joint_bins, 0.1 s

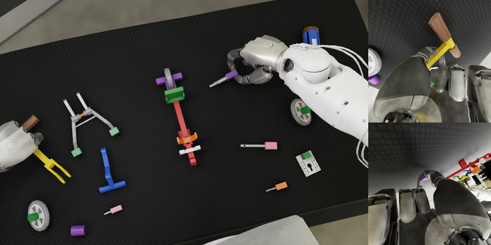R joints 64 -37 11 55 -101 2 16, 572 -161 42, 1 44 -90, -99 -14 -8, 12, tips -39 -86 193, -38 -106 193, -20 -77 100, 0 -78 94, 18 -84 82. L joints 96 -55 -48 61 -127 -41 21, 511 408 50, 37 14 -92, 61 -79 12, 11, tips -40 86 190, -40 106 191, -22 77 101, -3 78 96, 16 84 85. Camera 239 62 940, 25 -6 -97, -24 -97 0

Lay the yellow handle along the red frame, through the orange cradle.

128 128 128 128 128 128 128 0 128 128 128 128 128 128 128 128 128 128 128 128 128 128 128 130 132 129 131 127 132 128 0 128 128 128 128 128 128 128 128 128 128 128 128 128 128 128
